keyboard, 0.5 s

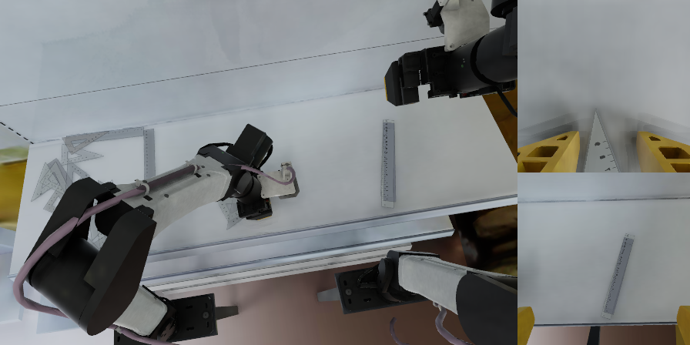R 238 402 310, -5 88 46, 99 -1 14, 94. L -30 698 221, 29 96 5, 20 -1 -98, 37. Camera 711, -5 92 38, 100 6 0

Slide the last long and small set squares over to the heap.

L> a62 f3 s11 q2
